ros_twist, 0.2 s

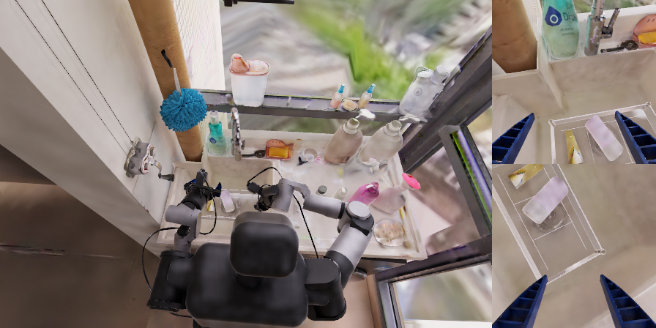R 403 -44 22, 31 30 -90, 88 -46 15, 67. L 438 205 103, 81 -15 -57, -16 -99 3, 102. Camera -90 11 1187, 51 2 -86, 6 -100 2

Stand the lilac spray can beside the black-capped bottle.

right_twist: {linear: {x: -0.008, y: 0.174, z: -0.076}, angular: {x: 0.67, y: 0.08, z: -1.27}}
right_gripper: {position: 0.068}
left_twist: {linear: {x: 0.000, y: 0.000, z: 0.000}, angular: {x: 0.00, y: 0.00, z: 0.00}}
left_gripper: {position: 0.102}
